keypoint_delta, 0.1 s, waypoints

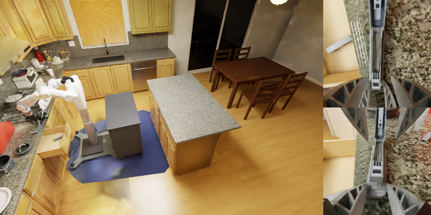R -1508 1436 1390, 13 50 -85, -99 1 -15, 27. L -1509 1374 1349, 0 100 -1, -99 0 -14, 33. Camera 1444, 0 64 77, 100 0 0

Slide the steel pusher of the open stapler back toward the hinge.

R498502501474500496527500505 L499499514503500500494500499
